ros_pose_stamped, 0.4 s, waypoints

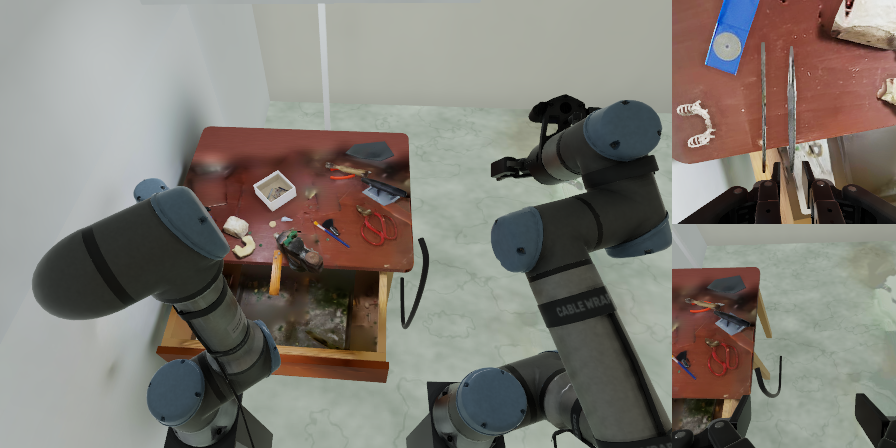R 374 -368 439, 50 0 -87, -2 -100 -2, 88. L 403 424 32, 0 0 -100, -23 -97 0, 22. Camera -171 -31 1068, 56 3 -83, 3 -100 -2
right_pose: {position: {x: 0.3741, y: -0.3681, z: 0.4387}, orientation: {x: -0.966, y: 0.014, z: -0.258, w: 0.006}}
right_gripper: {position: 0.0876}
left_pose: {position: {x: 0.4033, y: 0.4237, z: 0.0321}, orientation: {x: 0.993, y: -0.115, z: 0.000, w: 0.001}}
left_gripper: {position: 0.0223}

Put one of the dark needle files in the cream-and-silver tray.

left_pose: {position: {x: 0.4027, y: 0.4208, z: 0.0089}, orientation: {x: 0.995, y: -0.102, z: 0.000, w: 0.001}}
left_gripper: {position: 0.0219}
